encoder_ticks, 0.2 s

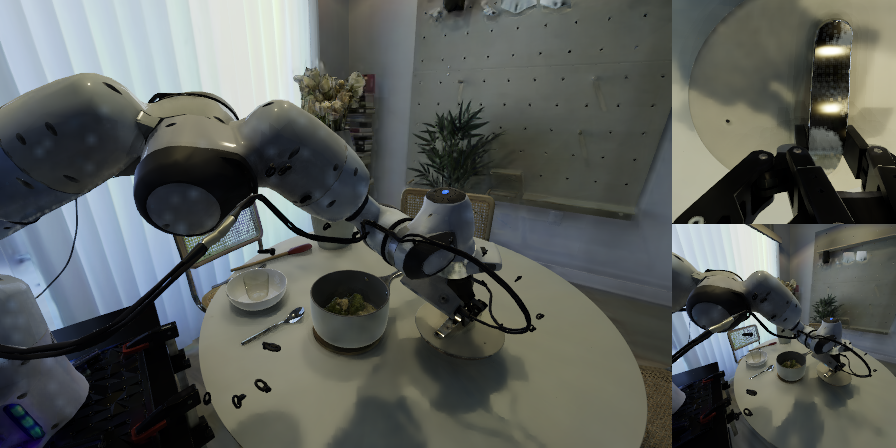R joints -34 65 21 -71 -24 151 -6, 779 -241 93, 31 -1 -95, 6 100 1, 26. Camera 190 -574 603, 53 75 -40, 81 -58 -1
1663,2790,2291,1235,1779,3762,1984,26

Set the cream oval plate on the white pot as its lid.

1642,2693,2311,1175,1794,3720,1984,0
